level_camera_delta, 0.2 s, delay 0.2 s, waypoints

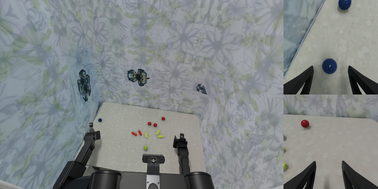R 304 1095 545, 4 40 92, 100 1 -5, 44. L -386 1104 565, -12 83 55, 98 1 21, 60. Camera 1162, 0 73 68, 100 -1 0

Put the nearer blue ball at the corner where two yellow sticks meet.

R500500500500500500501 L500498500501500500501
